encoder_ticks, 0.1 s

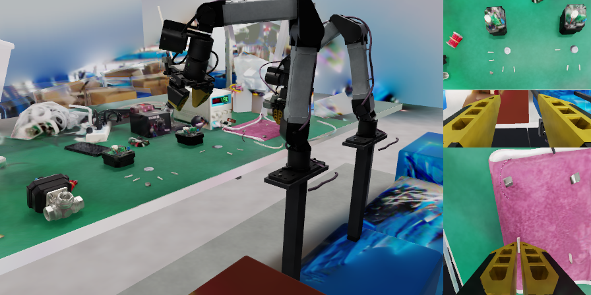R joints 10 102 62 -43 -14 -74, 317 -134 46, 7 26 -96, 99 -10 4, 3. L joints 50 87 81 -72 16 47, 233 434 209, 36 -1 -93, 1 -100 2, 57. Camera -520 1098 407, 65 -69 -30, -73 -68 0
2161,3210,2754,1558,1886,1210,3,2616,3033,2974,1234,2235,2581,57

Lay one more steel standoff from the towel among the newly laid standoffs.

2156,3189,2749,1568,1888,1210,0,2616,3033,2974,1234,2235,2581,57
